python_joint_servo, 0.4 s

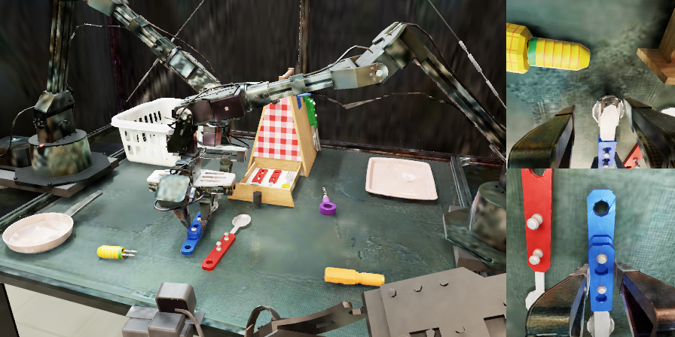R joints 13 48 -32 0 75 -86, -123 64 31, -1 -2 -100, -17 99 -2, 22. L joints 5 17 22 -13 53 -85, -7 93 37, -21 -3 -98, 18 -98 -1, 43. Camera -727 -251 432, 87 29 -40, 32 -95 0
right.servo_j([0.235, 0.837, -0.566, -0.007, 1.312, -1.503])
right.gripper.move(0.022)
left.servo_j([0.096, 0.298, 0.388, -0.235, 0.920, -1.482])
left.gripper.move(0.043)

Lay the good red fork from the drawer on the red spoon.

right.servo_j([0.226, 0.529, -0.117, 0.059, 1.068, -1.452])
right.gripper.move(0.000)
left.servo_j([0.167, 0.259, 0.366, -0.222, 0.990, -1.432])
left.gripper.move(0.042)
